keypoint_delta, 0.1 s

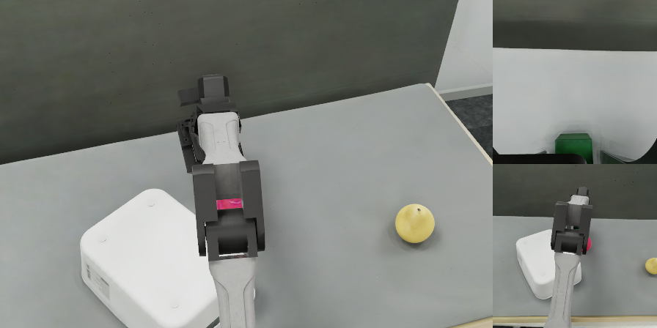R -72 937 868, -17 82 54, 95 1 30, 63. Camera 961, 0 73 69, 100 0 0

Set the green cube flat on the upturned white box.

R501501502501498502492499501
